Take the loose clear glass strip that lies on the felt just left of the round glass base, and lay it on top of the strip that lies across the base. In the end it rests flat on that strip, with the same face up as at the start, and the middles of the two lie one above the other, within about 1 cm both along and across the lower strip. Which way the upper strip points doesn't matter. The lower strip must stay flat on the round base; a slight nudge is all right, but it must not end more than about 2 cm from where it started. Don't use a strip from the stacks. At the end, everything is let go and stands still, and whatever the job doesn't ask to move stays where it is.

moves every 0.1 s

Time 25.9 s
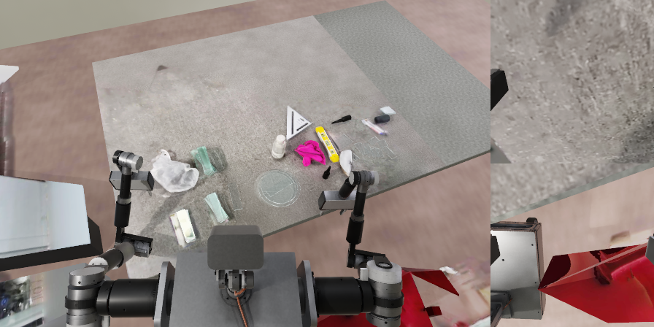C557 R602801382499600498600501505082e615795330 L392795399498600502600502501082e389787342

R498497500
R493491502
R482485505
R473480506501498501500
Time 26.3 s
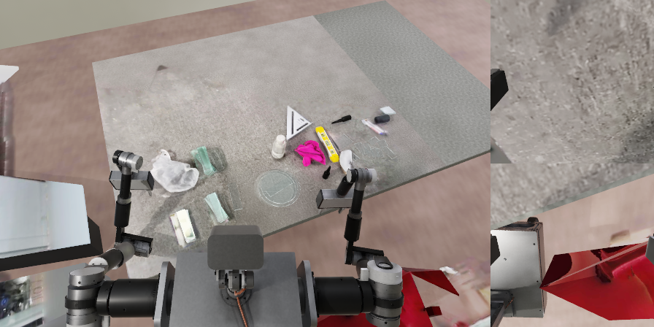C557 R598797383499600498600501505082e612793334 L392795399498600502600502501082e389787342

R459478509501497501493
R448477512501497500493
R440479514501496500493e463484527
R436482514501496501494e461484523
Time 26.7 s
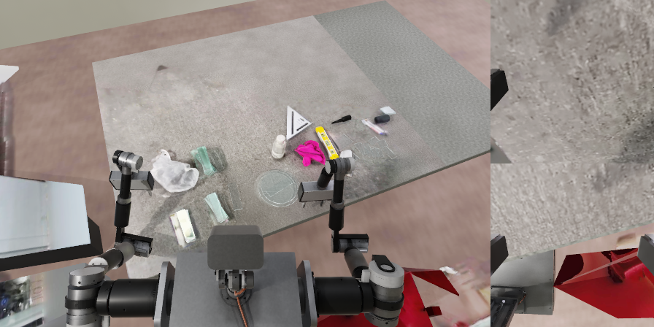C557 R577790387500600498600501509072e598788344 L392795399498600502600502501082e389787342

R436488513501495501493
R435493513501496500494
R435495512501496500493
R435496512501495501494
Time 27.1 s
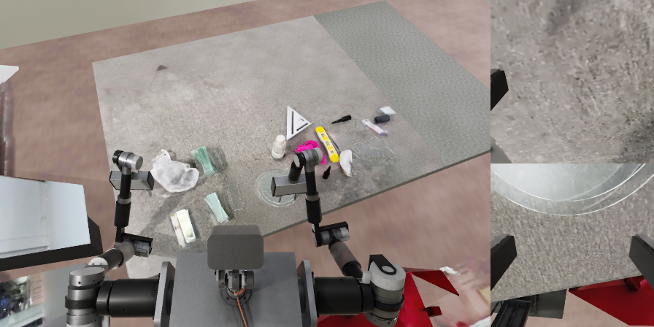C557 R550788393500600499599500515062e580782349 L392795399498600502600502501082e389787342

R436496512501496501494
R435496511501496500495
R435496511500496500495
R435496510501496501500e468476508
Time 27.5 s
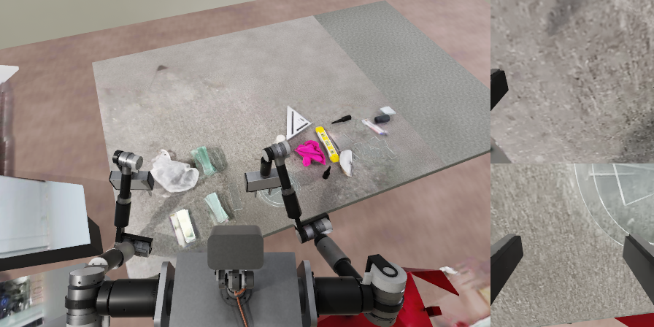C557 R523789399500600499598500520055e563775350 L392795399498600502600502501082e389787342

R440499509501496501500e474477508
R446502510500496500500
R457504507
R467505504501498500500
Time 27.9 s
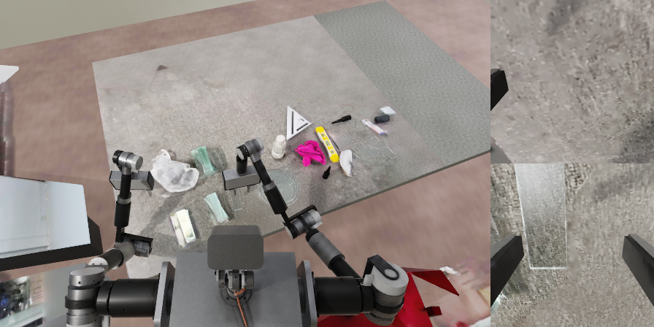C557 R502792402500600500597500525055e554767352 L392795399498600502600502501082e389787342

R480505502
R490505499e503497505
R494504499e507498507
R498501501
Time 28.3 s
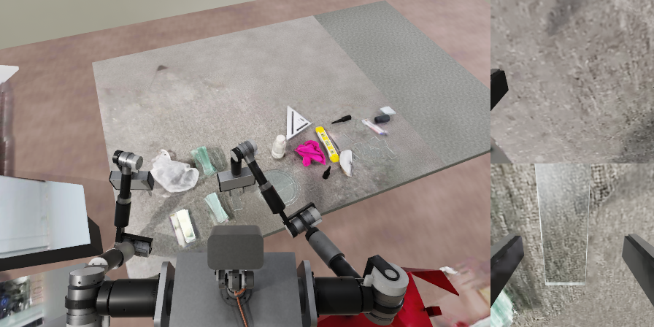C557 R499795403501600500597499525055e554766352 L392795399498600502600502501082e389787342

R498498500
R498497499
R497497499
R497496499
R498498499
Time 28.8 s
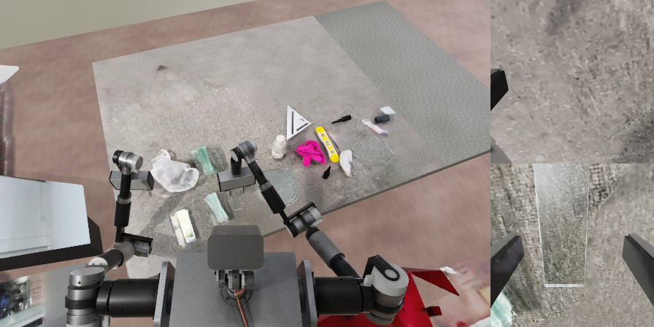C557 R499795403501600500597499525055e554766352 L392795399498600502600502501082e389787342

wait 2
R498504498
R496509496
R496514495
R497518496
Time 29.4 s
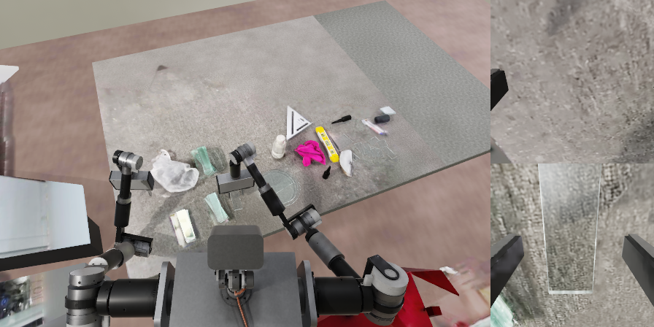C557 R497799402500600501597500525055e554768351 L392795399498600502600502501082e389787342

R499516498e509505501
R500512499e510503504
R502509500
R500505500
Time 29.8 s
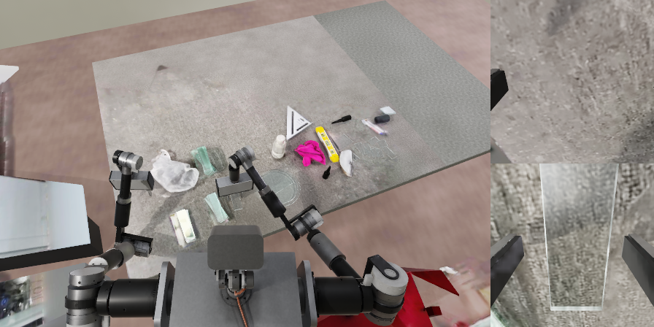C557 R496803401500600501597500526055e556770351 L392795399498600502600502501082e389787342

R500502500
hold
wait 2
R500504500
R500507500
